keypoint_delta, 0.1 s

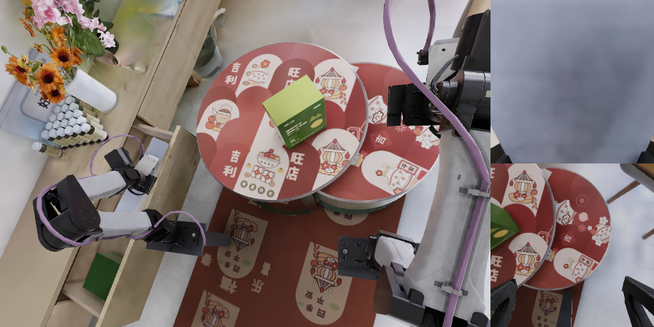R 179 526 252, 3 88 47, 100 1 -10, 90. L -674 833 242, -48 86 19, 77 51 -38, 56. Camera 839, -29 91 30, 95 30 0

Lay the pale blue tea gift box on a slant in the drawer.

R500500500 L494489510440464529506497493
